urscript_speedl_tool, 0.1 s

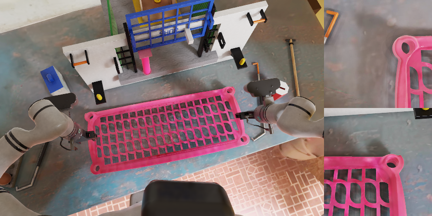R 307 887 246, -5 96 27, 98 0 19, 48. L -270 886 151, -1 100 0, 98 1 19, 49. Camera 992, 0 96 29, 100 0 0

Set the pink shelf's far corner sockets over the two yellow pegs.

speedl(in_tool([0.019, -0.005, 0.137, 0.00, 0.02, -0.02]), a=5) # right
rq_move(65) # right
speedl(in_tool([0.004, -0.002, 0.138, 0.00, 0.00, 0.00]), a=5) # left
rq_move(63) # left
